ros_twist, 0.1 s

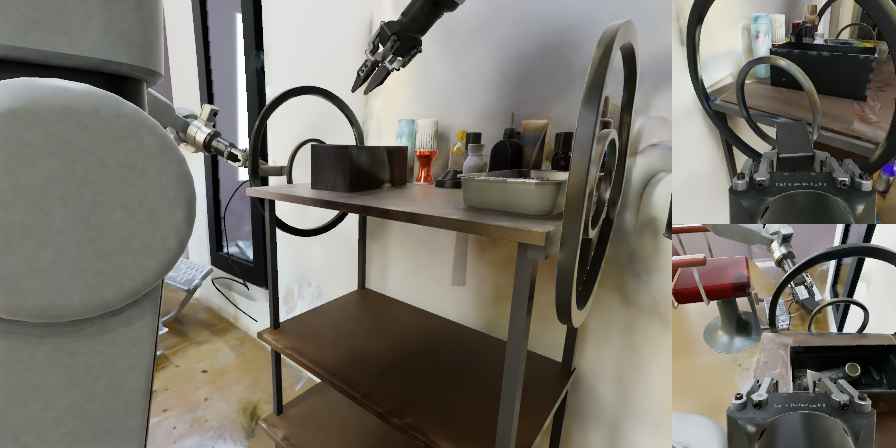R 445 92 191, -10 76 -64, 99 13 0, 33. L 460 457 26, 49 -76 -42, -84 -54 0, 44. Camera -17 -376 83, 64 74 -21, 76 -65 0

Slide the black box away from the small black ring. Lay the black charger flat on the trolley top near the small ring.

right_twist: {linear: {x: 0.000, y: 0.000, z: 0.000}, angular: {x: 0.00, y: 0.00, z: 0.00}}
right_gripper: {position: 0.034}
left_twist: {linear: {x: 0.021, y: -0.005, z: 0.013}, angular: {x: -0.02, y: -0.02, z: 0.00}}
left_gripper: {position: 0.009}
